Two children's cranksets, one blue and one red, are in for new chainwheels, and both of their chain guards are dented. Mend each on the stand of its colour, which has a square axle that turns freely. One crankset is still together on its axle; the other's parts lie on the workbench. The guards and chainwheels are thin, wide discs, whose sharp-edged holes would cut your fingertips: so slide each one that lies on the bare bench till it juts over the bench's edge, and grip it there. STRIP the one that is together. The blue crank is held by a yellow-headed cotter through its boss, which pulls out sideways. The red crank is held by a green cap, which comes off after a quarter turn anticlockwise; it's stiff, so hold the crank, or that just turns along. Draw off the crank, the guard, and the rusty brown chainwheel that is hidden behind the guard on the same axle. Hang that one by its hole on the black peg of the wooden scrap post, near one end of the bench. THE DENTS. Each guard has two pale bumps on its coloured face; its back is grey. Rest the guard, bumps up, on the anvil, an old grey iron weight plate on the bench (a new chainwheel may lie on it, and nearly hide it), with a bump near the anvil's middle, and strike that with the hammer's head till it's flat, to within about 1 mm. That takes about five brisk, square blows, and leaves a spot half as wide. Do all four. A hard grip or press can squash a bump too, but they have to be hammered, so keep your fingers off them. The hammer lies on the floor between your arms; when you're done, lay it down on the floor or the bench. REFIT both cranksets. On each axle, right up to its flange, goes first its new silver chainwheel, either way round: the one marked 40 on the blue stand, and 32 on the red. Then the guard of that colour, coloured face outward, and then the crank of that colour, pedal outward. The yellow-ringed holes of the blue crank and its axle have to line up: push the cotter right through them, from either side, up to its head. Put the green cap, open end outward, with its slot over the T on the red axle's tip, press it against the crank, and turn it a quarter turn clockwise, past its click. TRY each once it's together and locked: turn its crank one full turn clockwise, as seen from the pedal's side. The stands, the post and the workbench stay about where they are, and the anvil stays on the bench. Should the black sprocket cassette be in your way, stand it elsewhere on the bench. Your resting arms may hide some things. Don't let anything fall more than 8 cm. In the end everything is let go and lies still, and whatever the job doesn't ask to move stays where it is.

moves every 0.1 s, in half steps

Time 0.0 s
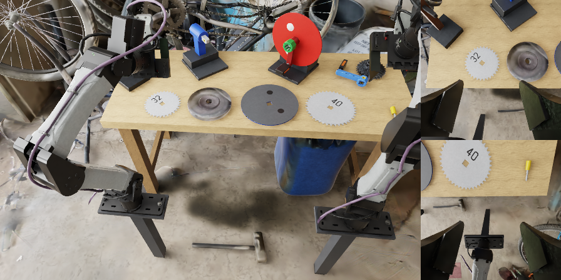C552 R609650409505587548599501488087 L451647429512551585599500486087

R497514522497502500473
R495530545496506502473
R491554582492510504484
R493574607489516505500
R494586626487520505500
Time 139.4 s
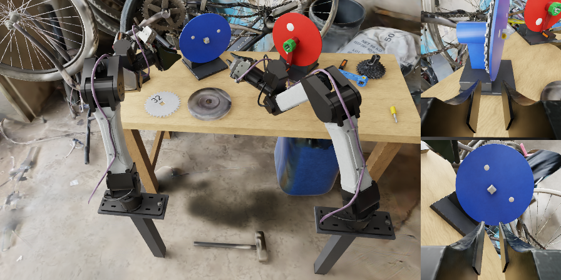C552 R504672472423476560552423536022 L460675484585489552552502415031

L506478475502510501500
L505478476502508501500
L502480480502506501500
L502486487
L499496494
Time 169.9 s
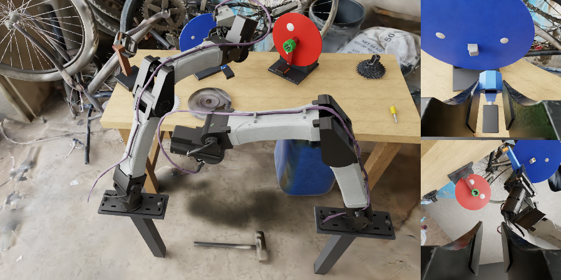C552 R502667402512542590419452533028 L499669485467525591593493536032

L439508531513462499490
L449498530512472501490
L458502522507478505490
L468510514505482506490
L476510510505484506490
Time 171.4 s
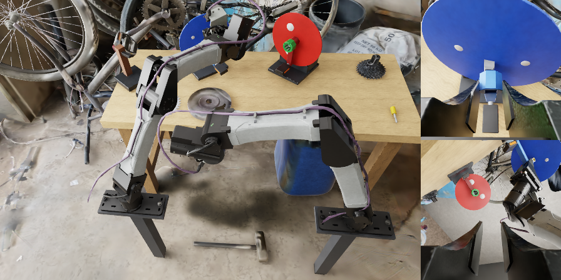C552 R502667402512542590419452533028 L492669490454520586587490549032

hold
hold
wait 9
L503496500
L500496500
L499496502
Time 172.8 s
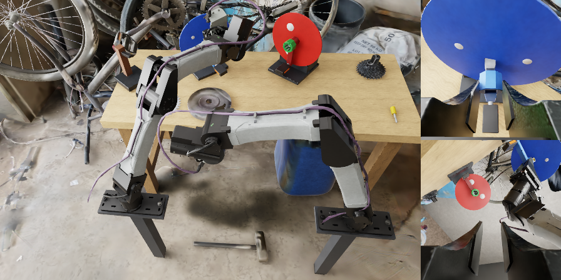C552 R502667402512542590419452533028 L491670490454520586587492549032

L497494505
L495490507
L492488511501502496490
L492488514502502494490
L490488517500504493490
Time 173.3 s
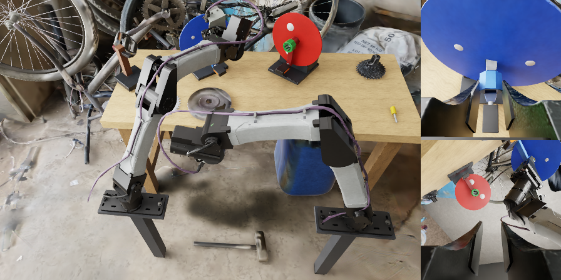C552 R502667402512542590419452533028 L490671491454522586587492549032

L492486519500506493490
L497484515502504494490
L494482513502502494490
L491480513503502495490
L491480513503500495490
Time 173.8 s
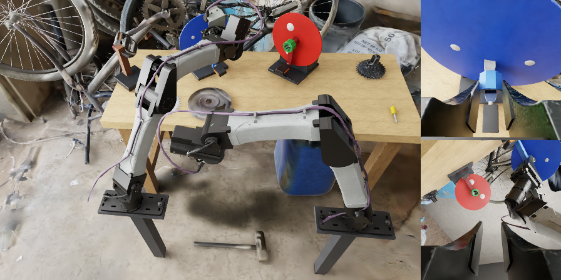C552 R502667402512542590419452533028 L491672492456523587588492547032

L491480513503500495490
L489480512505500493490
L490480510505500493490
L492480511505500493490
L498480503505500496490
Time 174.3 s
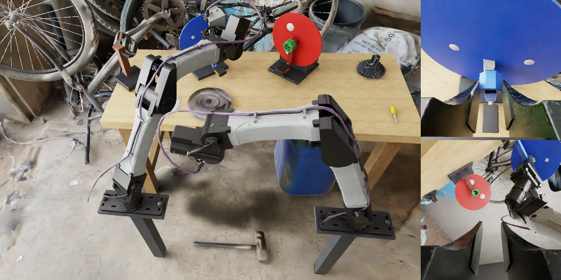C552 R502667402512542590419452533028 L491672492457523587588492546032

L503480495505498496490
L507480490507496497490
L509482484507494500490
L508482486507494500490
L508482486507494500490
L504482488507494500490
L504482488507494500490
L504480488507494500490
L503482490507494500490
L506486492
L509488494
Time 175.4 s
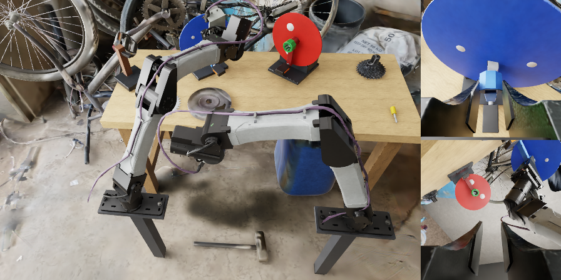C552 R502667402512542590419452533028 L490671491453521586587492549032

L510490497
L507492500
L504494501
L502494501
hold
